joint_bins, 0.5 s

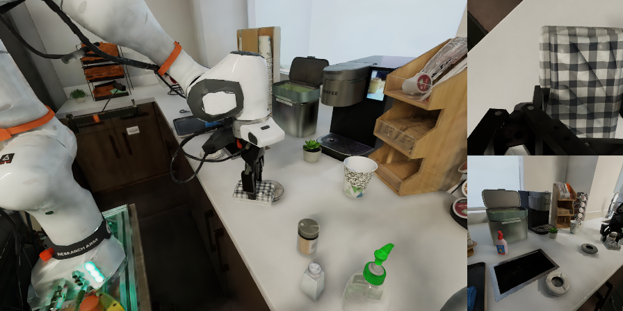R joints -4 -6 -10 -145 -2 141 31, 440 -109 91, 0 -1 -100, 69 72 -1, 66. Camera 202 -547 484, 34 80 -49, 90 -43 -9

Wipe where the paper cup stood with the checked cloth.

119 157 122 150 138 135 116 75
